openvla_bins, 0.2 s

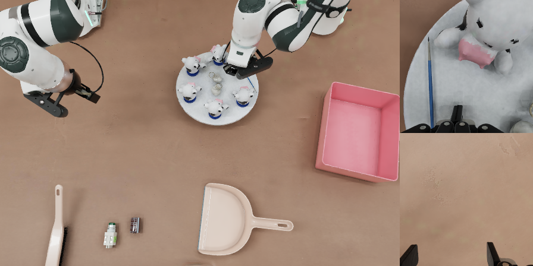R -367 -134 936, 3 8 100, -85 -53 6, 77. L 144 -216 1088, 2 36 93, -91 39 -13, 0. Camera 1047, -2 -34 -94

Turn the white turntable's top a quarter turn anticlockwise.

128 128 128 128 128 128 224 128 128 128 128 127 127 0
